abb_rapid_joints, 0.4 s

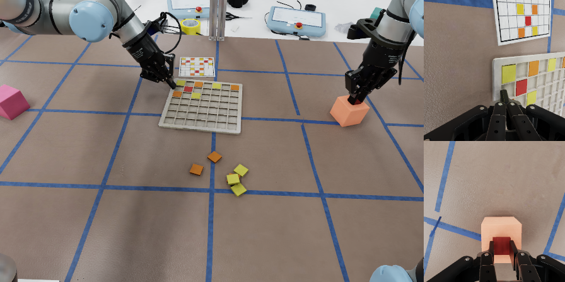R joints 75 -71 109 -129 -89 -32, 570 -382 76, 1 0 -100, 30 -96 0, 25. L joints -87 -130 -89 -54 58 8, 670 129 20, -4 -54 -84, -7 -83 55, 0. Camera 14 7 500, 67 -1 -75, 3 -100 3
T_ROB_R: MoveAbsJ [75.0,-70.8,108.7,-129.2,-89.1,-31.9], vmax, fine, tool0;
T_ROB_R: g_MoveTo 24.6;
T_ROB_L: MoveAbsJ [-87.4,-130.2,-89.4,-53.8,57.6,8.5], vmax, fine, tool0;
T_ROB_L: g_MoveTo 0.0;

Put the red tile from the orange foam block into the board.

T_ROB_R: MoveAbsJ [80.5,-70.7,104.7,-125.1,-89.4,-22.9], vmax, fine, tool0;
T_ROB_R: g_MoveTo 0.0;
T_ROB_L: MoveAbsJ [-87.4,-130.3,-89.4,-54.0,57.7,8.5], vmax, fine, tool0;
T_ROB_L: g_MoveTo 0.1;
